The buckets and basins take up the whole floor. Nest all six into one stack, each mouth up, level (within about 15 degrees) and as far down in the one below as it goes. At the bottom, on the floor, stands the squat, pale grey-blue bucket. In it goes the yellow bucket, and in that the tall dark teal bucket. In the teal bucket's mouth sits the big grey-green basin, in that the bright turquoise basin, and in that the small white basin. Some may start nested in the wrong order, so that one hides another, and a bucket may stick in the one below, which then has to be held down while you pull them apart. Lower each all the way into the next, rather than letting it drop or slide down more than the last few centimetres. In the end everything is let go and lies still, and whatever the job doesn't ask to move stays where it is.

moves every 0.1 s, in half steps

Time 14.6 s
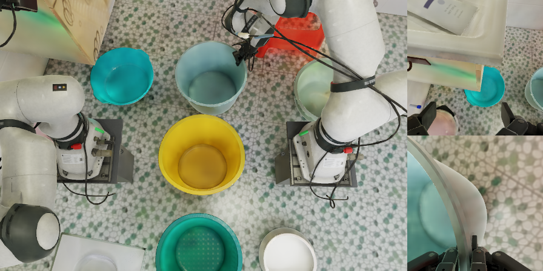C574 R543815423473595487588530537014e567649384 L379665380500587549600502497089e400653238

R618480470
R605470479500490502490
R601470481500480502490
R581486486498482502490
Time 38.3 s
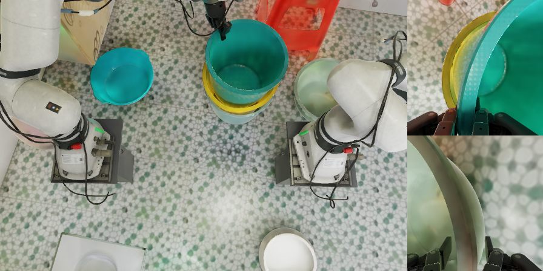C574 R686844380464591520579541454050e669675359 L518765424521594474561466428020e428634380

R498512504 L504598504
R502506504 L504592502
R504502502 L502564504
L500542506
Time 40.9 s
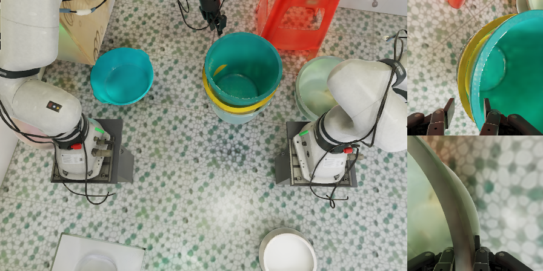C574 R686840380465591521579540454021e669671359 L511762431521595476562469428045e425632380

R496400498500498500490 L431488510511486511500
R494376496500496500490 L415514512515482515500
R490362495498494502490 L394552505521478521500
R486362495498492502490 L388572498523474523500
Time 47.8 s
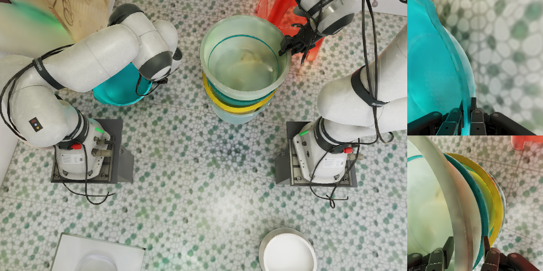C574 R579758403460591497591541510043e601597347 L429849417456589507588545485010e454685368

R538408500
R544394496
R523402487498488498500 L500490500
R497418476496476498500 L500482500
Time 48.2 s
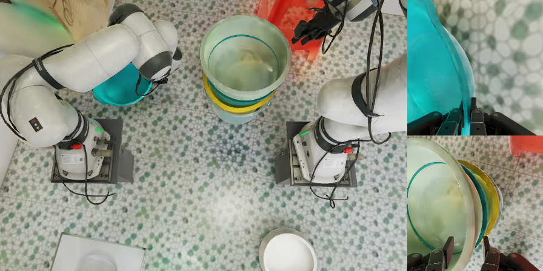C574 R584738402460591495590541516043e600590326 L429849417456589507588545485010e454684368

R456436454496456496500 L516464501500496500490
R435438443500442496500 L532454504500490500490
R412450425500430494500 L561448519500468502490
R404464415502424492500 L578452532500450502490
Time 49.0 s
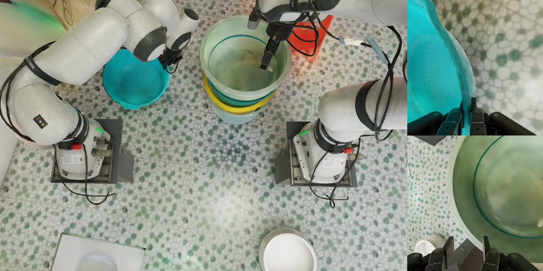C574 R548726369488594468532534588043e595590304 L452830429460590481581544538010e449675375

R427524392504430496500 L562410537498446502490
R431532392506430498500 L556396539498448500490
R440542389506430498500 L536384534498456500490
R442546387504432500500 L529378526498462500490
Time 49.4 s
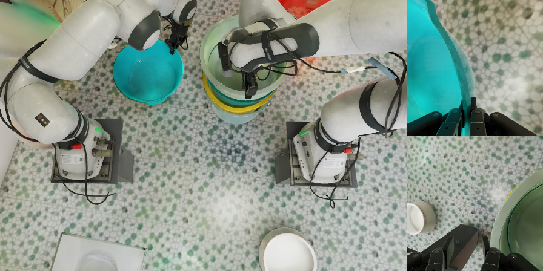C574 R534733345506595470482531593043e594590302 L462808438470590468563544564010e445666378

R454550387504434500500 L517376513498470502490
R460554388506434500500 L512374505498474502490
R470560386506434500500 L498372500498480502490
R474562385506436502500 L496372498500484500490
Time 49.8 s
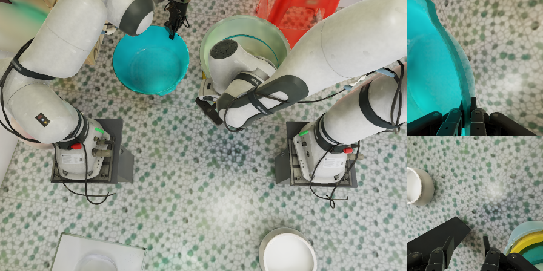C574 R526744320517596479438527573043e587591308 L463783440475590463550544574010e442649377

R484566387504436502500 L491372489500486500490
R490568387504436502500 L489374483498486500490e471404474
R498572388504436502500 L487372481498488500490e467410472
R502576392504436504500 L487372483498488500490
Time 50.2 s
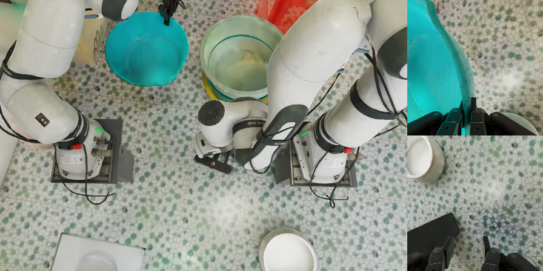C574 R524758295523597490410525535043e570596321 L461757439480590461543544579010e437631372

R511578396504436504500 L493374478500486502490
R517578397504436504500 L497376476500486502490
R523578399504434506500 L511376475500482502490
R527582401504432506500 L521376473498478500490
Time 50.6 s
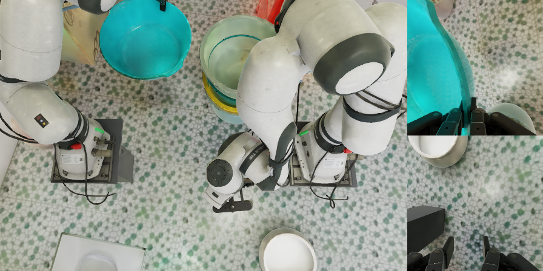C574 R530774272521598502403521487043e549609316 L462731435484590459532544584010e431617364

R537586406502430506500 L545392476498474500490
R541586410500430506500 L565406477498470500490
R548584414500430506500 L585430482498468500490
R554584417500426506500 L593444485498466500490
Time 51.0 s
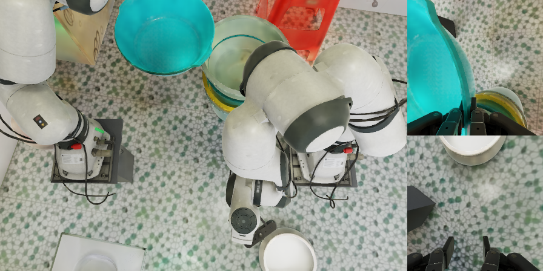C574 R541791252515598511424519438043e538625296 L476714431494590456513544589010e430613360

R558584419498424506500 L601462491498468500490
R562584425498424506500 L608474494498470500490
R565580437496424504500 L612490496498470500490
R567576441496422504500 L612496496498470500490
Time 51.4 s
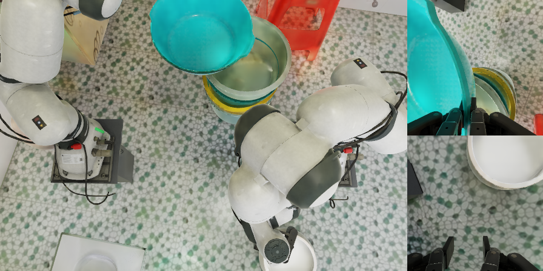C574 R556808237505599514471515406043e538640274 L497710430504590456492544589010e435618362

R569570451496422502500 L612504498498472500490
R568566455496422502500 L614512500498474500490
R568562465496426502500 L610526500498476500490
R566558471496428502500 L606534501500476500490
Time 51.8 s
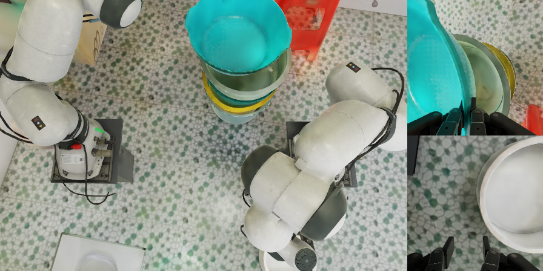C574 R573821228498599512528512405043e543654259 L520716431512590457474544586010e442628365

R547554482496444502500 L574540500500484498490
R529550489498460502500 L548540498498492498490e511536517
R504528496498480500500 L518520499
R496508498 L510498503
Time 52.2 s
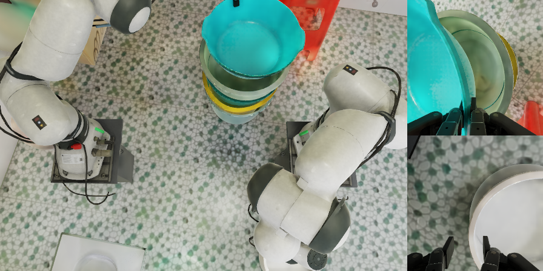C574 R579830226495599510550511414043e548662253 L528723431515589458470545584010e445636368

R490494497 L502486496
R494496502 L502490492
R496498502 L502496494
R494498500 L502496496
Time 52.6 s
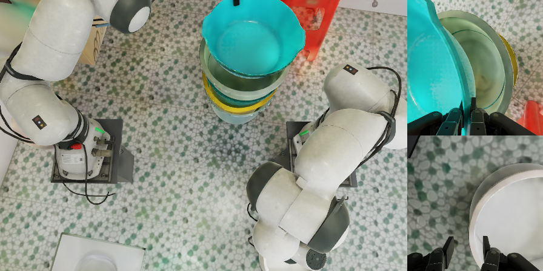C574 R579829226495599510550511414043e547662253 L528722431515589458470545584010e445635368

R494498500 L502494496
L502496498
hold
hold
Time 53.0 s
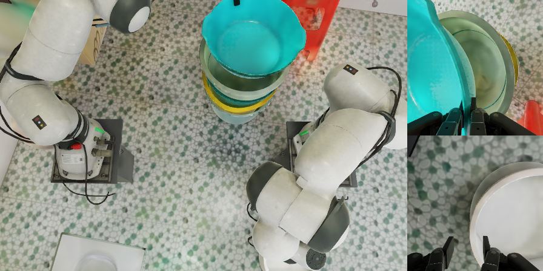C574 R578829226495599510550511414043e547662253 L528722431515589458470545584010e445636368

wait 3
R496518498 L496520508
R492538494 L493538516
R494572496 L495572514
R496590500 L500590508
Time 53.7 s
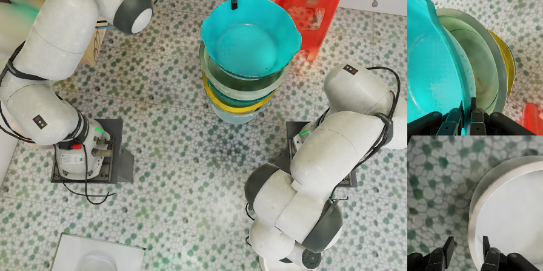C574 R577838226495599510550511414043e547669253 L527732433515589457469545584010e446640370

R498582504 L502592500
R496564500 L502584502
R498536498 L502554502
R500524498 L502536502
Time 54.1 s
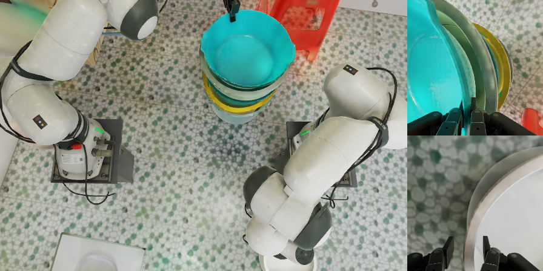C574 R576849227495599510550511414043e547681254 L527747433515589457469545584010e448647372

R502512498 L500520502
R500506498 L500516500
Re511500491 L500510500
Re511500491
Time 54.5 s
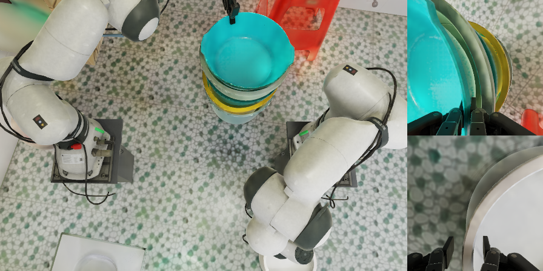C574 R576850227495599510550511414043e548682253 L527750433515589457469545584010e448648372

hold
hold
hold
hold
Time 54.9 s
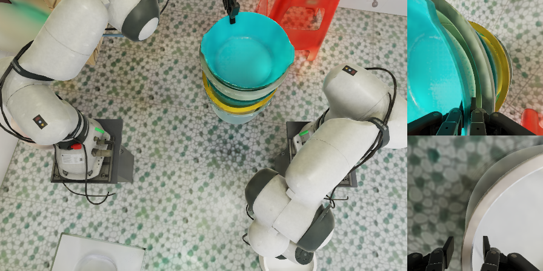C574 R576850227495599510550511414043e549682252 L527750433515589457470545584010e448648372

hold
hold
hold
hold
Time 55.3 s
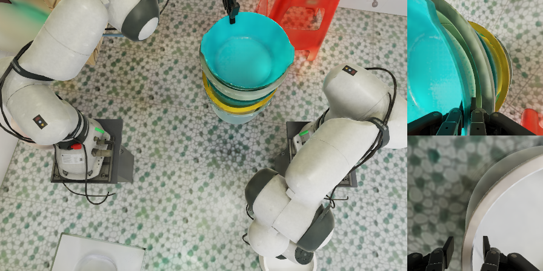C574 R576850227495599510550511414043e549682252 L527750433515589457470545584010e448648372

R500500500500500502460 L500500500502500502518
R500500500500500502460 L500500500502500502518
R500500500500502502460 L500500500500500500517
R500500500498500500469 L498504502500500500507
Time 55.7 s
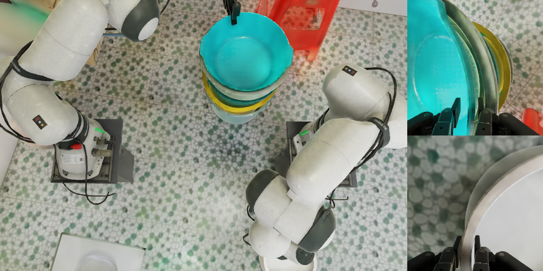C574 R576850227494599510550511414017e549682252 L528749432515589458470545584028e448648371

R498500500500500500478 L496506506
R500500500500500500487 L498506504
R500500498500500500487 L500506502
R502500498500500500487 L500506502
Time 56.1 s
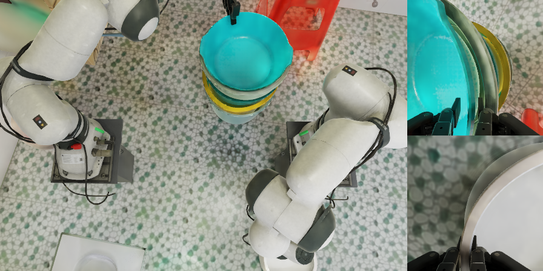C574 R576850227494599510550511414012e549682252 L527749433515589458470545584028e448648372

L500506502
L500506502
L500506504
L498504504
L498504504
L498504504
L493478516
L491450528
R500490500502500502490 L480416537
R500482500504500502490 L476402535500500502500
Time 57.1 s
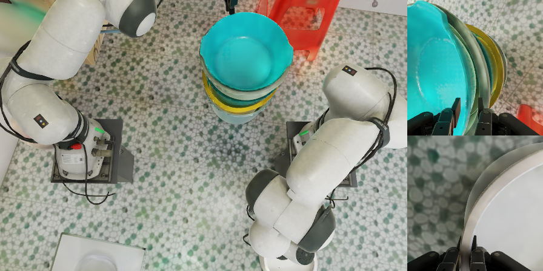C574 R576849227494599510549512414012e549680252 L524738439515590459470544584028e445645373

R496452504506502504490 L451426515506500502500
R490432505506504504490e504428492 L432454496508500504500
R467402516504514502490 L409474475512500505500
R449388525502526500490 L403474471516500505500
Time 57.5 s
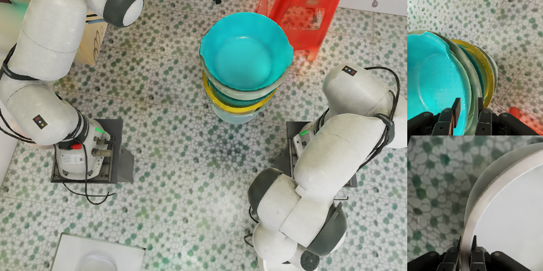C574 R572835227492599514542516411012e548666253 L509729440512593465468537587028e440628366

R434382537500536498490 L392476460518500505500
R432386543500540498490 L386480454518500505500
R438394539502544498490 L381482446520500507500
R440396537502546500490 L377484440520500507500
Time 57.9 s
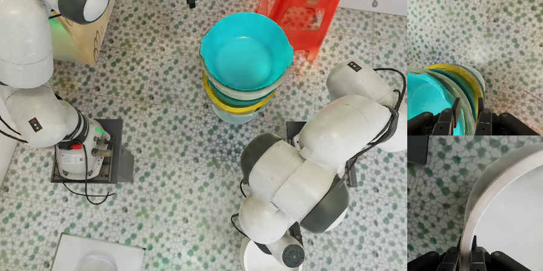C574 R558812235498599515512516402012e541644266 L485725431507597478467523591028e428607351

R442396539500546500490 L378484428522500507500
R444398545500548500490 L376486425522500507500
R447398549500550498490 L384488420522500507500
R449400547500550498490e515412597 L390488420522498507500
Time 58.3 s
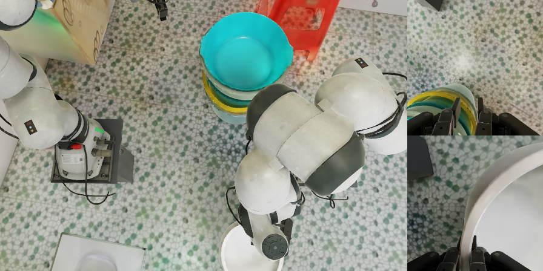C574 R545792244503599515475515404012e542624283 L460723417502600493466508594028e406593336

R453402550500552498490 L415490434518498505500
R455404554500552498490 L435494447514500505500
R461404556500552498490 L469498474506500502500
R463404556500554500490 L492498492
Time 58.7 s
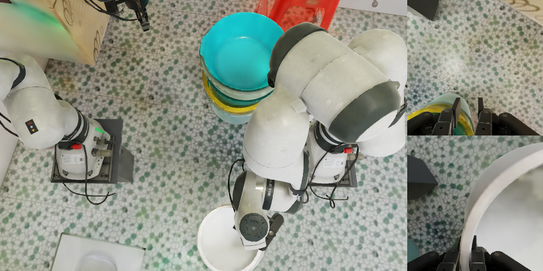C574 R535773254509599512439515422012e551608300 L448722408500600500466499594028e389590327

R467408558500556500490 L506498502e512498495
R467410560500556500490 L504498500e514498495
R473414561500554498490
R475414563500554498490
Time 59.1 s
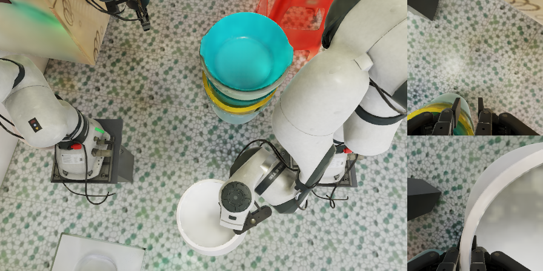C574 R528755267514599507412515454012e572596307 L449722408500600500466500594028e390590327

R479418565500556500490
R481420567500556500490
R485424567498558500490
R484426569498558500490
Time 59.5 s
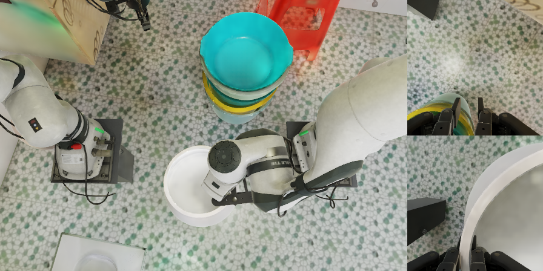C574 R523739281515599501401515496012e597591298 L449721408500600500466500594028e390590326

R486432577498558500490
R492434580500558500490
R494438582500558500490e564512465
R498438586500560500490e554516463
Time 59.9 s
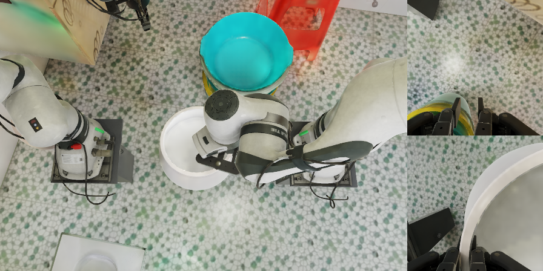C574 R521725298514599493409515539012e610592293 L449721408500600500466500594028e390590326

R501444588500560500490
R503446590500558500490
R511454593500558500490
R515456597500558500490
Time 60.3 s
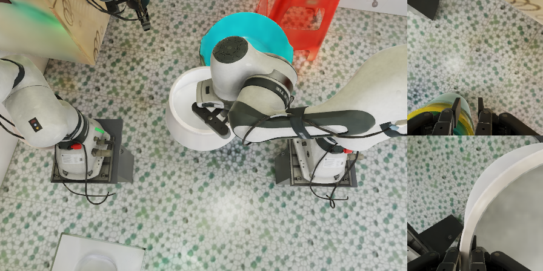C574 R522715316510599487435516574012e616595287 L449721408500600500466500594028e390590326

R519462601500556500490
R523466603502556498490
R528474608502554498490
R532478612500552498490
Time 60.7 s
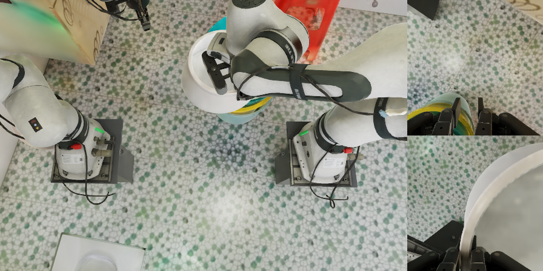C574 R527709338504599485471516594012e614595284 L449721408500600500466500594028e390590326

R538490616500550500490
R540496618500548500490
R540514614500540498490
R538524608500532498490
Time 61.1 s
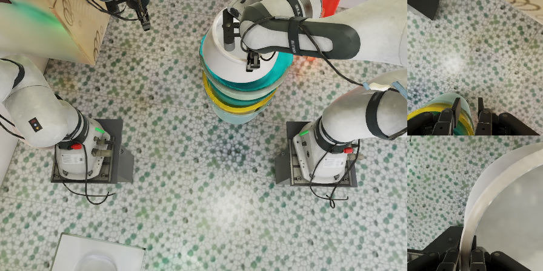C574 R535710362499599483503517599012e606593289 L449721408500600500466500594028e390590326

R526540579502520498490
R517544551502512500490
R505526516 Le508500494
R502506508 Le508500494
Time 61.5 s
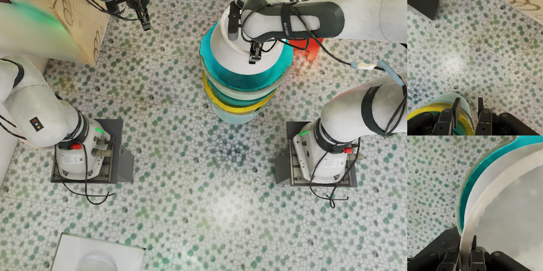C574 R538717371498599484511516598012e601591297 L449721408500600500466500594028e391590326

R500494502
hold
hold
hold
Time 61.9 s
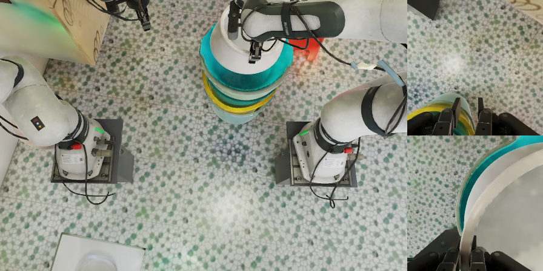C574 R538717371498599484511516598012e601591297 L449721408500600500466500594028e391590326

hold
hold
hold
hold
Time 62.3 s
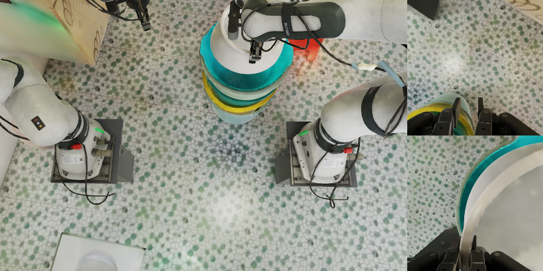C574 R539717371498599484511516598012e601591298 L449721408500600500466500594028e391590326

hold
R492520498
R484540495502500498490
R484578497
R492598502
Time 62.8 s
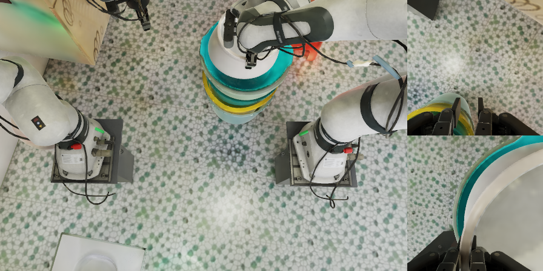C574 R537727370499599485511515598012e597590304 L449721408500600500466500594028e391590326

R500600504
R500592504
R496562504
R498544502
